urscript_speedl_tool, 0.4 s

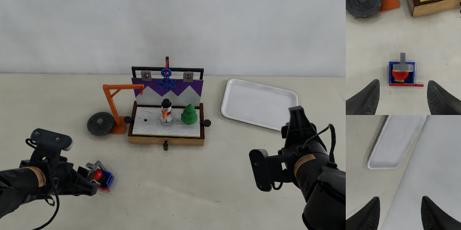R 254 392 224, 30 57 76, -29 -71 64, 43. L -215 476 180, 16 86 48, 95 0 -31, 51. Camera 628, 0 81 58, 100 0 0

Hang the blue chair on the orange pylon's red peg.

speedl(in_tool([0.000, 0.000, 0.000, 0.00, 0.00, 0.00]), a=5) # right
rq_move(144) # right
speedl(in_tool([0.003, -0.001, 0.014, 0.00, 0.00, 0.00]), a=5) # left
rq_move(124) # left
